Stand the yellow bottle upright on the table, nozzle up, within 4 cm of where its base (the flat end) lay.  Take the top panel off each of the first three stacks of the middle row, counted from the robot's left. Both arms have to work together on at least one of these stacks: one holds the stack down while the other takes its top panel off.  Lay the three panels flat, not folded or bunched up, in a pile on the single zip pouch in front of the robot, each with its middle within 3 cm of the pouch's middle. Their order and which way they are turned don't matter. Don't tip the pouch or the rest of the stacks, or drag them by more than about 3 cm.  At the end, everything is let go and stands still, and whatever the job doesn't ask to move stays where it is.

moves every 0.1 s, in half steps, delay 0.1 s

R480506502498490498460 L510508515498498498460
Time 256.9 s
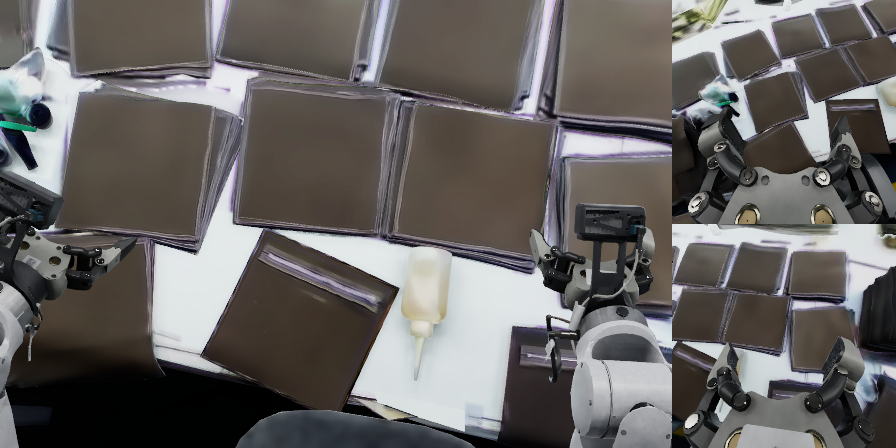C578 R572768306502558582600502497121e562763184 L426760310536555575590500456121e412752191

R458514505495480495460 L520518530494496497460
R419528512491462491460 L543534557487494492460
R391538515486450488460 L558546579485494490460
R379540519484444486469 L570550590484494488460
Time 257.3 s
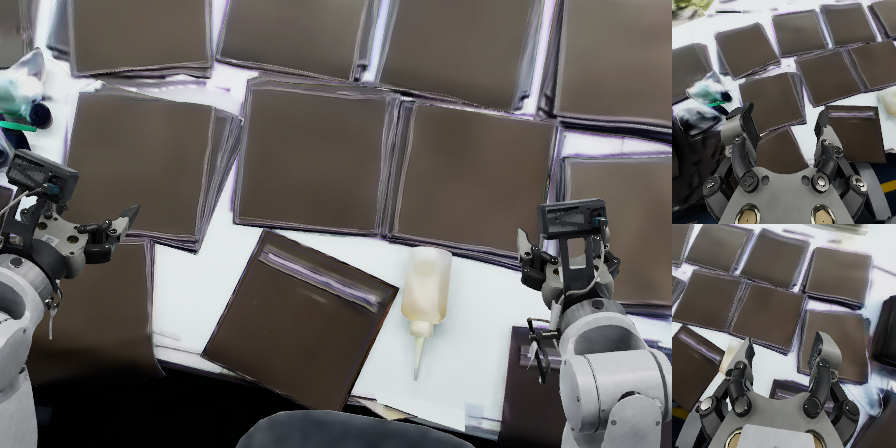C578 R557773308486563576598497521065e564763188 L433767321535559572592493461064e414755201

R375540519484442484483 L568550592482492488460
R378538521486442484500 L570550592482492486460
R376538521486442486500 L570548592484492486466
R378538521486444486500 L570550592482492488482
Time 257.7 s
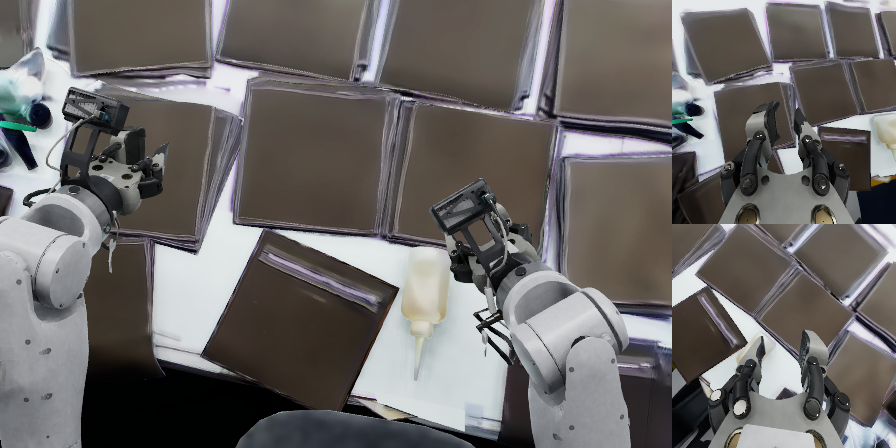C578 R535781310467572561583492555048e567761199 L444776336536564568593481468011e420758219

R374538522486442486500 L570550592482492488500
R374538522486442486500e488466612 L570550592482492488500
R376538521484442486500e480454617 L569552588482492488500
R388548522486444486500 L572556580482492488500
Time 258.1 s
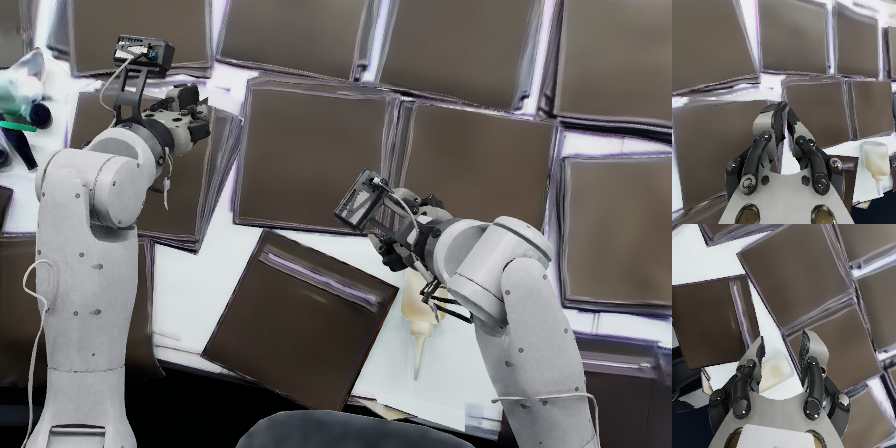C578 R507791314453583532548494588048e563755221 L459788357538570561593469479000e430755240

R394556523486446486500 L573560572482490488500
R415556517488454487500e454432598 L567554552485492490500
R431548515491462489500e456426588 L557546537487494492500
R465536512495474491500 L537532524491496495500
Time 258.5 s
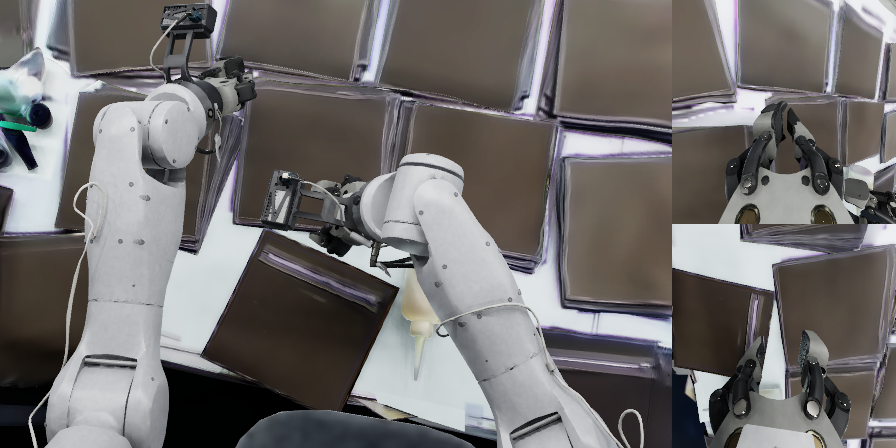C578 R490801316452587511519499598048e556746238 L470798367539573556591461487000e437749253

R479522511497484492500 L524520515494498497500
R489508505498494496500 L509508509
R494502503e499486512 L502502504
Re507492505
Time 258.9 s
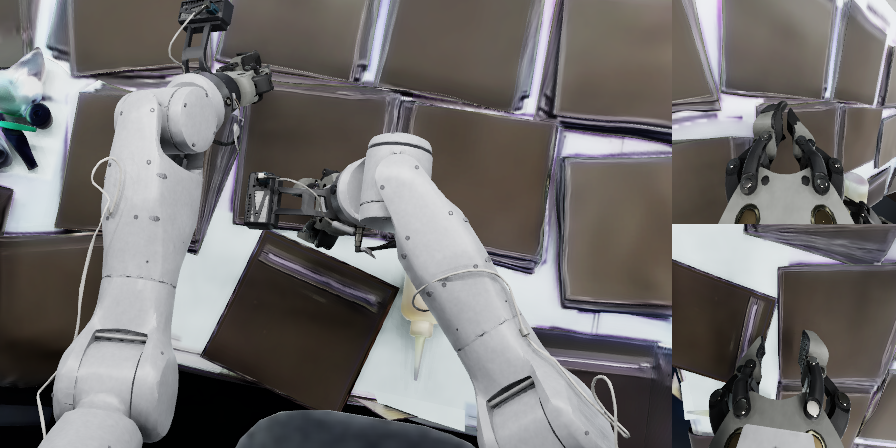C578 R486805317454589503509501600048e551739246 L474802370540574553590458490000e440745258

R506500503
R506502501
hold
hold
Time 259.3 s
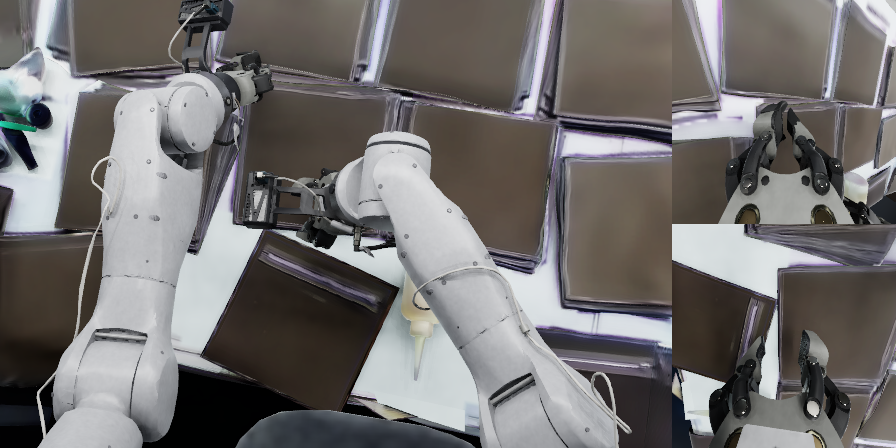C578 R486805318455589504509500600048e551738246 L474802370540574553590458490000e440745258

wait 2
R498504500 L500506500
R498510502 L500510502
R498512502 L500512500
R496510500e507486511 L498510502
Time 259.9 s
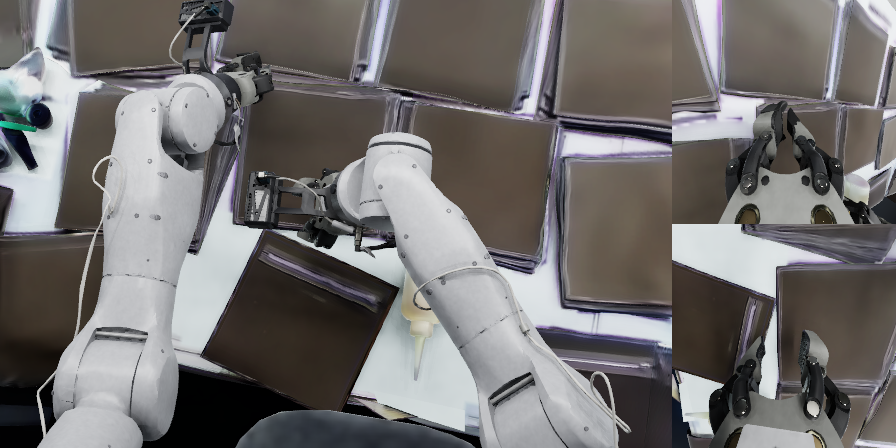C578 R487807318455589504510500600048e551738246 L474803370540574554590458491000e440745258

R496510500e510484513 L496512502
R508514503 L496512502
R508514503 L498512500
R502514502 L500512500
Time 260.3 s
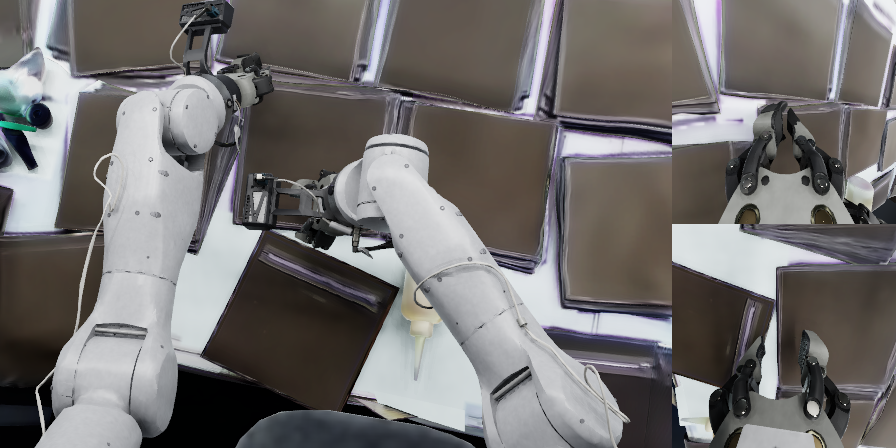C578 R486809318455589504509501600048e552736248 L474806370540574554590458491000e439744259

R500512500 L500512500
R498512498e503486510 L498512500
R498512500e503484512 L498512500
R508514503 L498512500
